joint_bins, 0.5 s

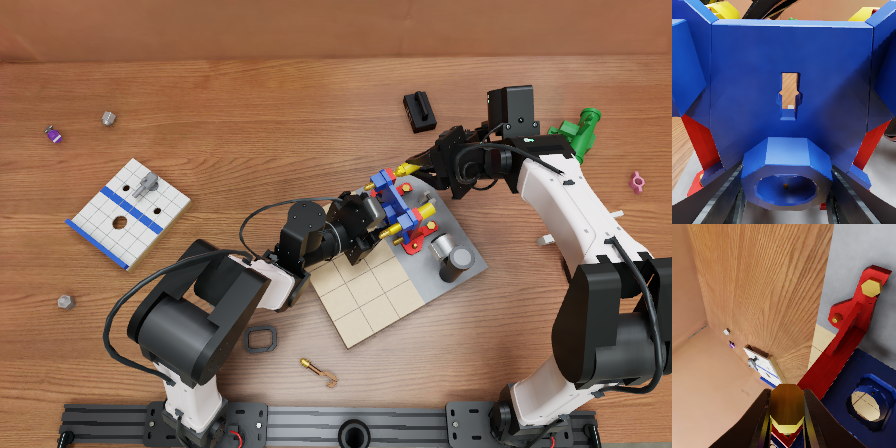R joints 4 103 76 -35 -43 67, 409 -102 159, 28 70 -66, -67 -35 -65, 20. L joints -30 110 36 57 29 9, 339 -53 98, 46 -85 -26, -88 -47 0, 44. Camera 25 33 888, 36 0 -93, 0 -100 0

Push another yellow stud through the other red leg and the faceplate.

127 121 109 154 119 131 0 127 128 128 128 129 128 0
